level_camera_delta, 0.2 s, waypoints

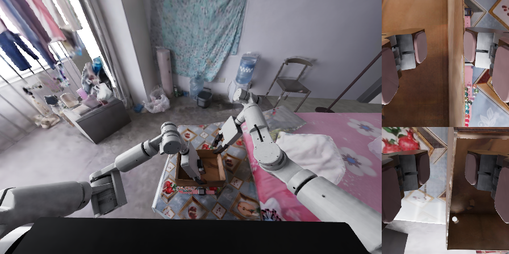R 182 777 554, -36 93 -1, -2 -2 -100, 54. L 84 779 337, 39 92 -6, -4 -5 -100, 56. Base. Camera 894, 0 70 71, 100 0 0

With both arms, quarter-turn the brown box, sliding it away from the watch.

R497509500500500500484 L503509498499500501485 B500500500
